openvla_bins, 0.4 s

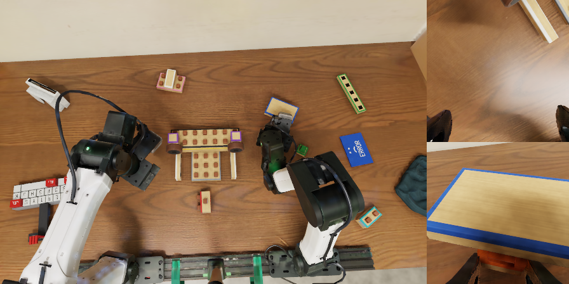R 209 -61 937, 23 -69 69, 97 23 -9, 33. L -199 68 757, 4 16 99, 84 54 -12, 81. Camera 911, -1 -35 -94

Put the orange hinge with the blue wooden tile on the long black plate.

128 134 143 128 128 128 0 128 128 128 128 128 128 223
